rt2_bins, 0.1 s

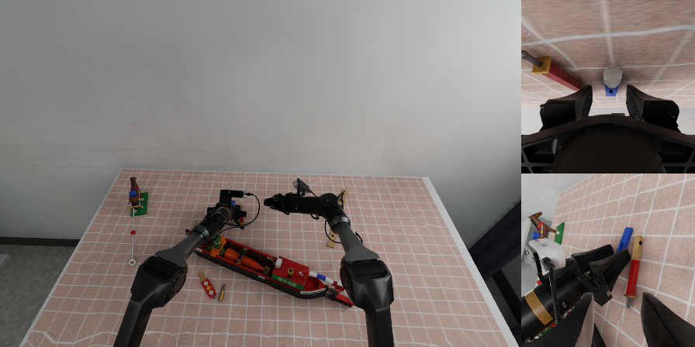R 572 -49 118, 37 81 -46, 26 -57 -78, 32. L 620 102 20, 72 -9 -69, 12 99 -1, 42. Camera -43 -37 890, 70 2 -71, 3 -100 0

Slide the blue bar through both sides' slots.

0 128 128 128 128 128 128 171 128 128 128 128 128 128 145
